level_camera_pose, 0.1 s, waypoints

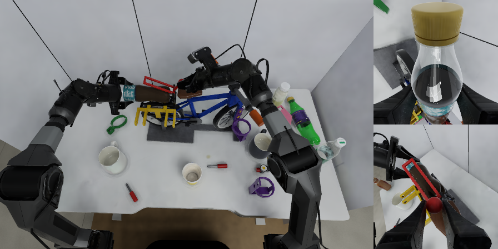R -18 544 462, -78 56 29, 54 34 77, 24. L -216 612 476, 43 71 56, 5 -63 77, 54. Camera 850, -1 87 49, 100 1 0
R496636366422556529554534577024 L446653369543571556505437577054

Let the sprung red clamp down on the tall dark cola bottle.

R498640366424559528555535576020 L447656369540572557506436577044
